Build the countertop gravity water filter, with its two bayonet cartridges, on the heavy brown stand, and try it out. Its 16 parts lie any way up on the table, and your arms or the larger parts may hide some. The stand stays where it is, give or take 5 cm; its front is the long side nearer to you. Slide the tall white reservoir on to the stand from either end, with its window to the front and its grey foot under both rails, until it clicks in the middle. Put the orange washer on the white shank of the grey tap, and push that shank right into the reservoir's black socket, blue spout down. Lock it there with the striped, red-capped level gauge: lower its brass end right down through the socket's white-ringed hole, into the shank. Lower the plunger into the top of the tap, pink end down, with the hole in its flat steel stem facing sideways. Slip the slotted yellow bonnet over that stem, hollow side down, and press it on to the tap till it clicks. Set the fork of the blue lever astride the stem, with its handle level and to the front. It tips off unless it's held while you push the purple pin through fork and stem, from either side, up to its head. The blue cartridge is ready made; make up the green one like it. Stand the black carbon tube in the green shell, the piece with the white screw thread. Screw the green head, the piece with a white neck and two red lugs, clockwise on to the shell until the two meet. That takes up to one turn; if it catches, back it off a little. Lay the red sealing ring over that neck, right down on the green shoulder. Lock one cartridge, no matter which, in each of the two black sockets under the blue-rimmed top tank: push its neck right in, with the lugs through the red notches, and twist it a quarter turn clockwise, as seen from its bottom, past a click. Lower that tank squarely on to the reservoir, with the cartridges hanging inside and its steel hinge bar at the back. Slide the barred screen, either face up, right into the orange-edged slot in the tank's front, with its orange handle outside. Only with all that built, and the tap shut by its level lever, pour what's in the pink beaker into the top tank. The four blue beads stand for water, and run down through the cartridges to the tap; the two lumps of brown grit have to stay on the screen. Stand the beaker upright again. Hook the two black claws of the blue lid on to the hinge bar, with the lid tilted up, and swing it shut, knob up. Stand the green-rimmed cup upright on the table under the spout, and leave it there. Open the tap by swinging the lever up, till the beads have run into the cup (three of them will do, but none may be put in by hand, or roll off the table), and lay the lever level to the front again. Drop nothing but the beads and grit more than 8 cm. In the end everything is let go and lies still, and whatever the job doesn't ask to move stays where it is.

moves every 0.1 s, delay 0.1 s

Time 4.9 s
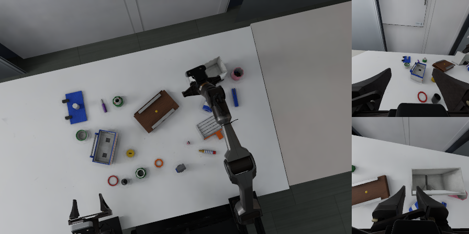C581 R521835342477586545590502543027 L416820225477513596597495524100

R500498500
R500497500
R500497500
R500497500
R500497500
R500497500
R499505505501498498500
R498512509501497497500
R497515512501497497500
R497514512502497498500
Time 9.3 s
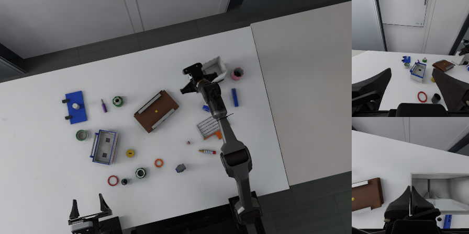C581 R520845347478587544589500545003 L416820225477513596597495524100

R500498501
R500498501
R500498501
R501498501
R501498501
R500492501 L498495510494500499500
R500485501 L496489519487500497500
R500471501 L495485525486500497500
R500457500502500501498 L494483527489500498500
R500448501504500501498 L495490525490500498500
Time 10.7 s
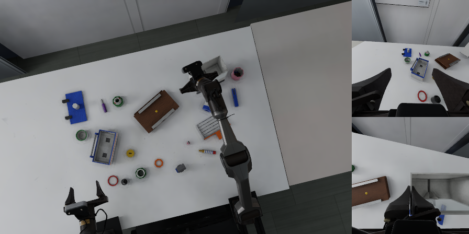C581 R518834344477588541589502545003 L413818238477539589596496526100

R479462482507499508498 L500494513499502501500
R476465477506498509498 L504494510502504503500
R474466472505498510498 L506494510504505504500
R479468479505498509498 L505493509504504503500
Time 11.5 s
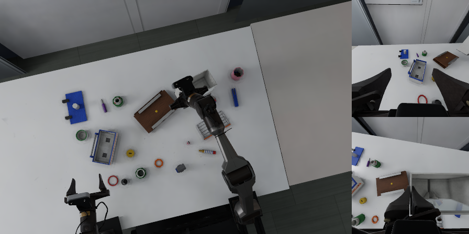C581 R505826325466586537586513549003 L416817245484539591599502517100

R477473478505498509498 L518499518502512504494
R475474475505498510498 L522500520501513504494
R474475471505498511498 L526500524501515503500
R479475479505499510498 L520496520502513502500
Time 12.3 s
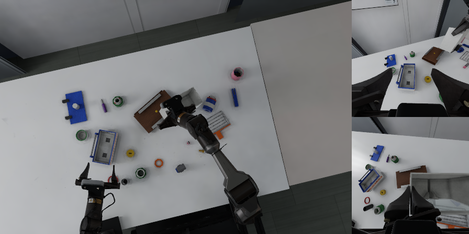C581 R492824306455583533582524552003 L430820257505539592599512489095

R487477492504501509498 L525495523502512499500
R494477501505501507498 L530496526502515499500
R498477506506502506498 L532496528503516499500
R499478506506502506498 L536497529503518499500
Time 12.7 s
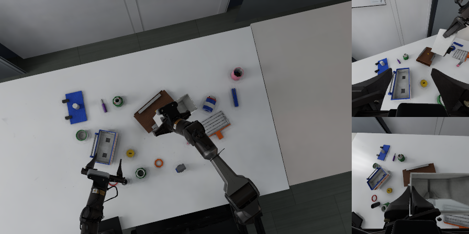C581 R487824300451581531580528553003 L437822264518540590596512476095

R499478506506502506498 L538498530503518498500
R499478505505502505498 L535497528503517498500
R499478505505501505498 L536497528503518497500
R498477505505501505498 L537498529503519497500
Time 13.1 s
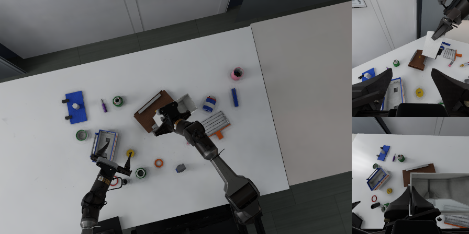C581 R487824300451581532580528552003 L447823273534539586590512458095

R498477505505501505498 L535498526502518497500
R499477505505501505498 L536499525503518496500
R499477505505501505498 L537500526503519496500
R498477505505501505498 L534499523503517496500
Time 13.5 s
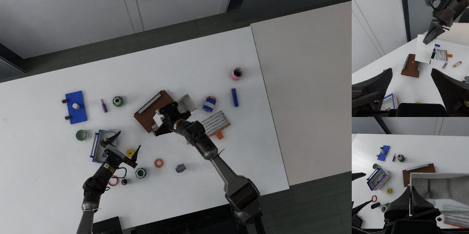C581 R487824300451581532580528552003 L457824282551537578581511442095

R498477505505501505498 L534499523503518496500
R499478505505501505498 L535500523503518496500
R499477505505501505498 L532500520503516496500
R499477505505501505498 L529501516503515496500
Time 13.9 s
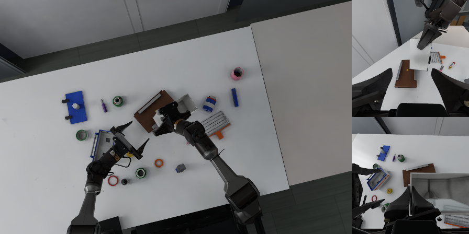C581 R487824300451581532580528552003 L467826290566533568569510428095

R499477505505501505498 L526500514503514497500
R499477505505501505498 L523500512503513497500
R499478505505501505498 L519499509502510497500
R499480505505501504498 L517499506501507498500
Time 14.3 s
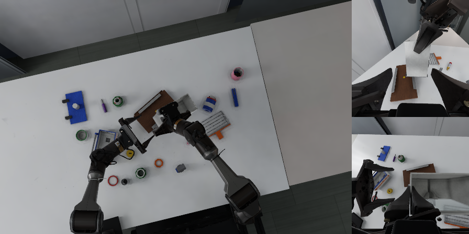C581 R487823300450581532580529552003 L474828295575530559558511420095

R499485505504501503498 L515499506500504498500
R499489505504501503498 L514498505500502498500
R499491505503501502498 L512498505
R499491505503501502498 L511499506
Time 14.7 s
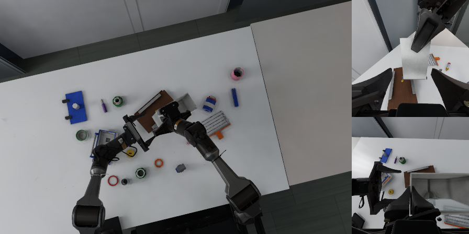C581 R487821301449579534580529553003 L477829297578529555555511417095

R500492504503501502498 L510499508
R500492504503501502498 L508499508500500498500
R499492504503501502498 L505498507
R500492504503501502498 L503498506
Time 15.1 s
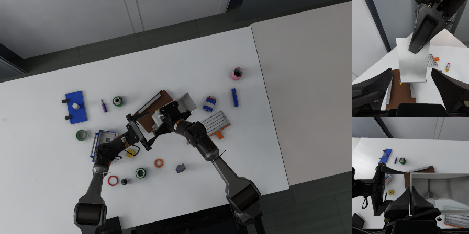C581 R487820301449579534580529553003 L480829298579529554553511416095

R500493504502501502498 L503497504
R500493504 L503497504
R500493504502500502498 L503496504
R500493504502500502498 L502496504
R500493504503500502498 L502497504
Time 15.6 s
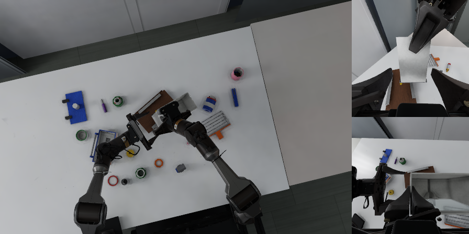C581 R487820301449579534580529552003 L480830298579529554553511416095

R500493504503500501498 L502497503
R500493504 L502497503
R500493503 L502497504
R500493503 L502496504
R500493504 L502496503
R500493504 L502496503
R500493503 L502497504
R500493503 L502497504
R500493504 L502496503
R500493504 L502496503
R500493503 L502496503
R500493503 L502496504
R500493503 L502496503
R500493503 L502496503
R500493503 L502496504
R500494503 L502496504
R500495503 L502496503
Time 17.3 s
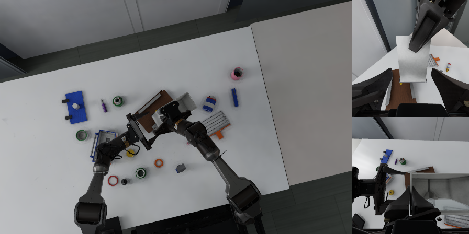C581 R487819301448578535580530553003 L480830298579529554553511416095

R500497503 L502496503
R500498502 L502497504
R500498502 L502496503
R500498502 L511497508
R500498502 L518498512499499499500
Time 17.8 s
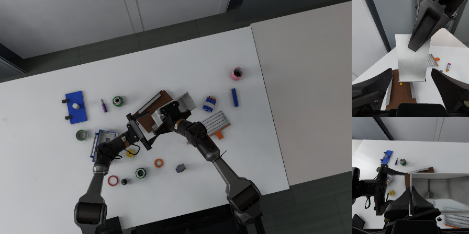C581 R487819301448578535580530553003 L480830298579529554553511416095

R500498502 L521499514
R500498502 L514499511
L511499510
L510499510
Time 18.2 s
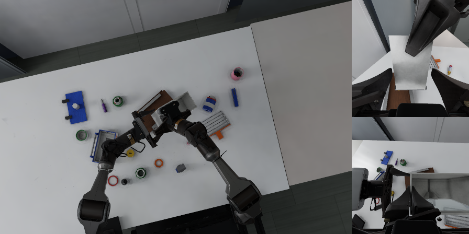C581 R487819302448577535580530553003 L486830301579530553553511416095

L510499510
L510500509
L509499509
L509499509
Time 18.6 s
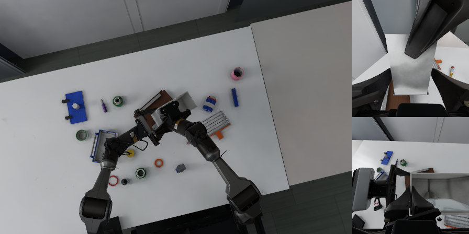C581 R487818302448577536579529553003 L488831303579530554553511416095

L509499509
L507498508
L505498506
L503497505
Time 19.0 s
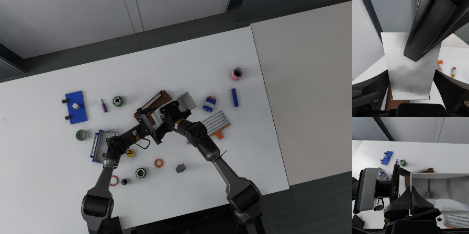C581 R487818302448577536580529553003 L490832304579530554553511416095

L503497504
L503496504
L503496504
L502496504
L502497504
L502497504
L502497504
L502496504
L502496504
L502497503
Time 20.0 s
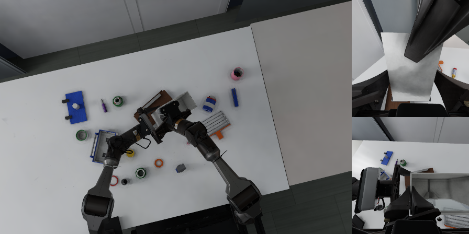C581 R487818302448577536580529553003 L490832305579530554553511416095

L502498502
L502498502
L501498502
L501498502
L501498502
L501498502
L501498502
L501499502
L501499502
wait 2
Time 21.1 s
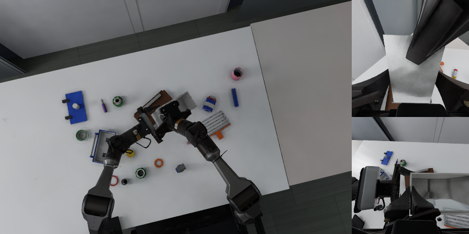C581 R487818302448577536580529553003 L491831305579529554554510417095

hold
L501500500499500500460
L501500500499500500460
L500500500500500500460
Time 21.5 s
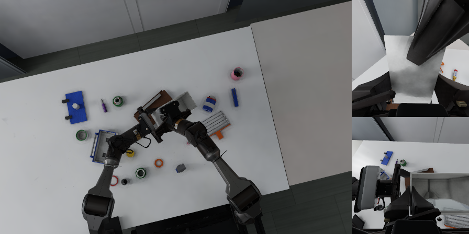C581 R487818302448577536579529553003 L491831305579529555554510417078

L500501499500500500460
L500501499500500500460
L500501499500500500460
hold
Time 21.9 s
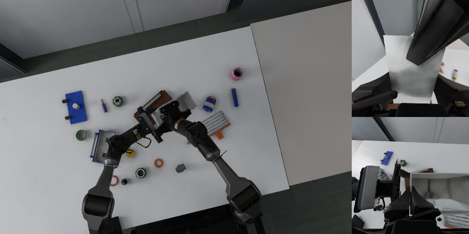C581 R487818302448577536579529553003 L491831306579529555554510417076

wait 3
R500501499500500500514
R500501499500500500512
R500502499499501500507
R500510497496500498500 L502490499
R500513495495500498500 L503486499503502498490
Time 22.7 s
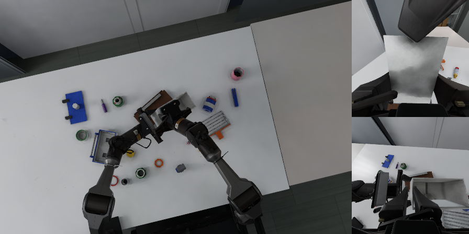C581 R486814303446574540579528554014 L490836305577533555556508417076

R501516494495500498500 L503485499503502498490
R508510489494500497500 L503485499503502498490
R514502485494500497500 L503485500503502498490
R519497481493500497500 L503485500503502498490
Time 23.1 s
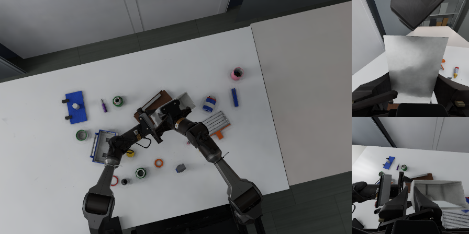C581 R487811303445573541579529555014 L490836305577533555555508417076

R522497480493500496500 L503485500503502498490
R516508484492500495500 L503485500503502498490
R510517488492500495500 L503484500503501498490
R505523491491500495500 L503484500503501498490
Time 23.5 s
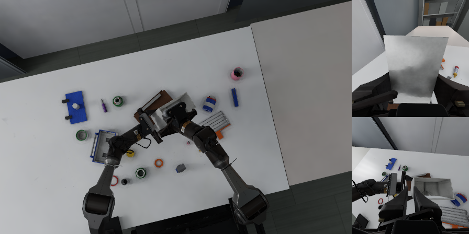C581 R491803300444572542578529555014 L490836305577533554555508417076

R504524493492500496500 L503484500503501498490
R504523493492500496500 L503484501503501498490
R504523493492500496500 L502484501503501498490
R504523493492500496500 L502484501503501498490
R504523493492500496500 L502484501503501497490
R504523493492500496500 L502484501503501497490
R504523493492500496500 L502484501503501498490
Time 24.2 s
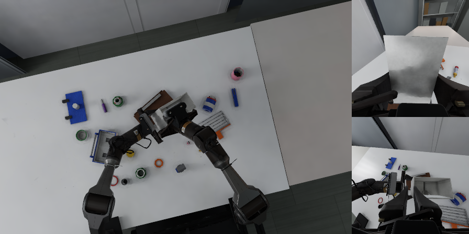C581 R492804300445572541579528555014 L490836305577533554555508417076

R503520494493500497500 L502484501503501498490
R501515497495500498500 L502484501503501497490
R500509499497501499500 L502484501503501497490
R499506499 L502484501503501498490
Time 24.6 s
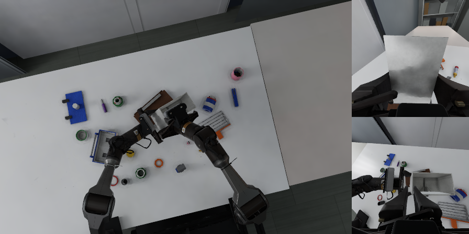C581 R493807298447576538579528554014 L490836305577533554555508417076

R499506499 L502484501503501498490
R499506499 L502484501503501497490
R499505499 L502484501503501498490
R499505499 L502484501503501498490
R499505499 L502484501503501497490
R499504499 L502484501503501497490
R499504500 L502484501503501498490
R499504500 L502484501503501498490
R499504500 L502484501503501497490
R499504500 L502484501503501497490
R499504499 L502484501503501498490
R499504499 L502484501503501498490
R499503500 L502484501503501497490
R499503500 L502484501503501498490
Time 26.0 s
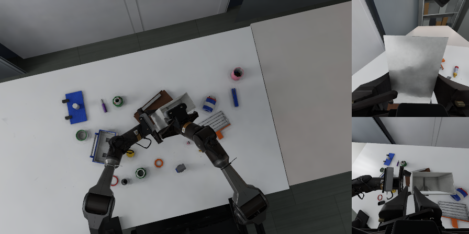C581 R493808298447576537580529553014 L490836305577533554555508417076

R499503499 L502484501503501498490
R499502499 L502484501503501497490
R499502500 L502484501503501498490
R499502499 L502484501503501498490
R499502499 L502484501503501497490
R499502500 L502484501503501498490
R499502499 L502484501503501498490
R499502499 L502484501503501497490
R499502499 L502484501503501497490
R507503497500502498500 L502484501503501498490
R515505494501505497500 L502484500503501498490
R527505489502508496500 L502484501503501498490
R535502487504509496500 L502484501503501498490
R537500487505508496500 L502484501503501497490
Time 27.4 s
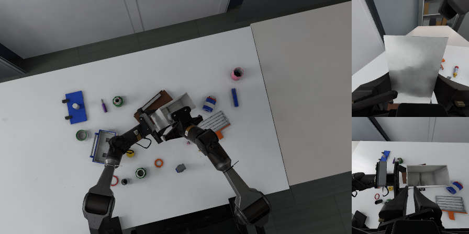C581 R499811295453579539584526548014 L490836305577533554555508417076

R538500488505508497540 L502484501503501497490
R541501489505508497540 L502484501503501498490
R540501489505508497531 L502484501503501498490
R540501489505508497512 L502484501503501498490
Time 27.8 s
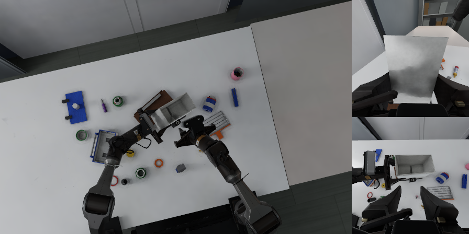C581 R512813290460580546589520542052 L490836305577533554555508417076

R541501489505508497500 L502484501503501497490
R540501489504507497500 L502484501503501497490
R540502489504507497500 L504484506504500495490
R541502488504507497500 L505483512505499493490
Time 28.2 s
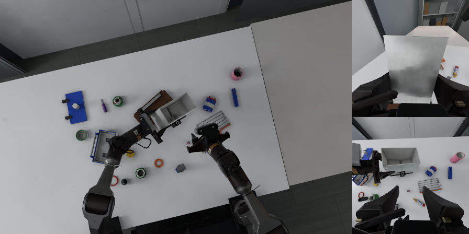C581 R525814285468580551593515535059 L490836305577533554555508417076

R540503488504507497500 L507482516505498491490
R539503488504507497500 L510480526506498488490
R539503488504506496500 L514479535508497486490
R539503488505506496500 L516478541509496485490
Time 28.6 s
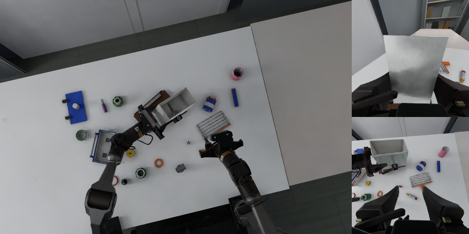C581 R539816280475579555596512526059 L491838311576528558559506420076

R527501492504503496500 L513477529507498488490
R528502491503504496500 L512479527507498488490
R533502490504505496500 L512480530508498488490
R538504487503506495500 L513482534508497486490
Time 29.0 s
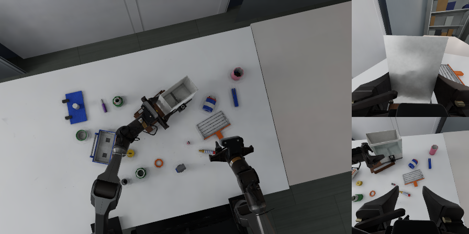C581 R549817277481578560598508520059 L495839322575518563564503423076

R536504487503506495500 L510485527508498487490
R531504488503506495500 L508487519507499489490
R526504489502506496500 L506485513507499491490
R521503491502505497500 L506481509507500493490
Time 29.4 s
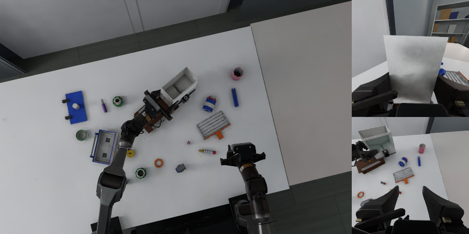C581 R561818273490577563599502512059 L497844331573510567568498427076

R517502493502504497500 L506478506508501493490
R510501495501502498500 L505479503507501494490
R505500498 L504482501506502495490
R502500499 L504483500506502495490
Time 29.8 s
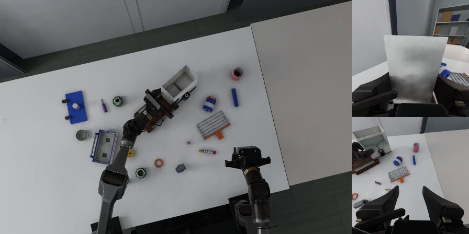C581 R566819271495576565600500507059 L497847334572507569569497428076

L504483499506502495490
L503485499506502496490
L503488499505502496490
L504488499504502496490
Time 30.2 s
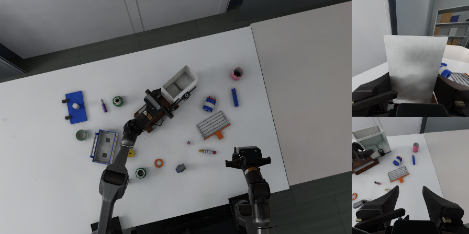C581 R566819271495576565600500507059 L498847334572505569569498428076

L503487499504502496490
L503488499503502497490
L503488499503502497490
L503487499503502497490
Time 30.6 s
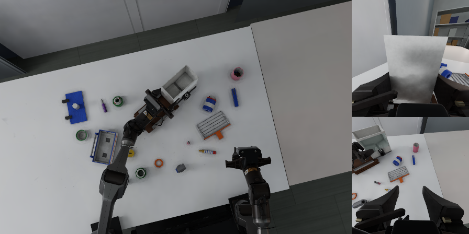C581 R566819270495576565600499508059 L498847334572504569569499428076

L503487499503502497490
L503488499503502497490
L503488499503502497490
L503487499503502497490
L503487499503502497490
L503488498503502497490
L503488498503502497490
L503488498503502497490
L503488498503502497490
L503489498503502497490
L503491498503502497490
L503494498503502497490
L503495498503502497490
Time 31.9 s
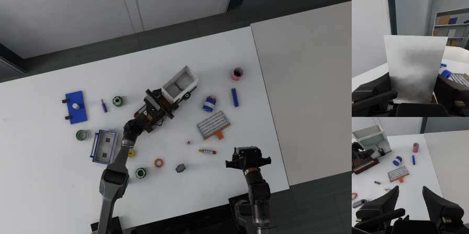C581 R566819270495576565600499508059 L498847334573502568568499427076

L502494499503501498490
L502495499
L502495499
L502495499
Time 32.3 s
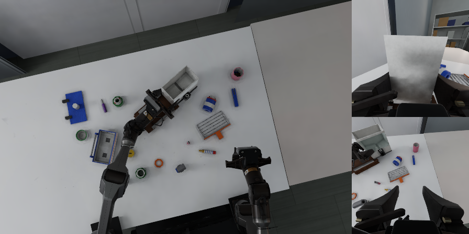C581 R566819270495576565600499508059 L498847333573500568568499427076

L502495499
L502495499
L502495499
L502495499
L502495499
L501496500
L501496500
L501496500
L501496500
L501496500
L500496500
L500497500
L500497500
L500497500
L500497500
L500497500
L499497500
L499497500
L499497500
L499497501
L499497501
L499497500
L499497500
L499497500
L499497500
L499497500
L499498501
L499498501
L499498501
L499498501
L499498501
L499498501
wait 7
L500500499
L499500499
L497501498
L496501497
L496501496
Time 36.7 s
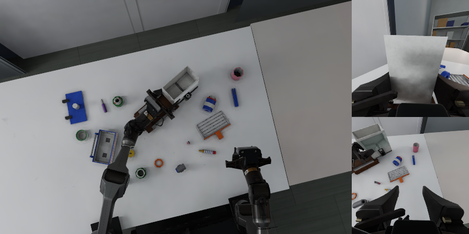C581 R566819270495576565600499508059 L499846333574499567567499426076

L494501495
L493500495
L492500495
L490500495
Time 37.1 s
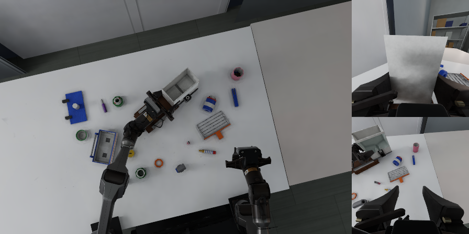C581 R566819270495576565600499508059 L499847331575499567567498425076

L488500494
L486500493
L485501493
L486502493
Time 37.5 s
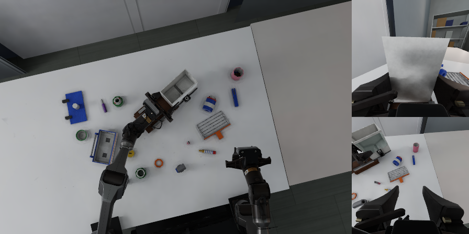C581 R566819270495576565600499508059 L497846330574499567567500426076

L485503493
L484504493
L483505494
L485505496
